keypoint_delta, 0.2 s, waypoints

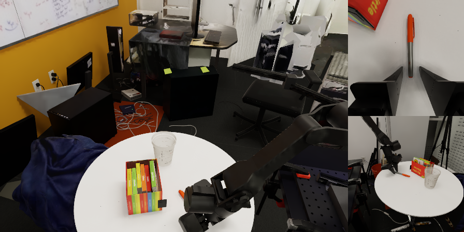R 112 636 384, -21 93 31, 84 1 54, 35. Camera 650, 2 57 82, 100 -4 0

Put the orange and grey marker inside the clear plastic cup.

R500500500496500497503501502
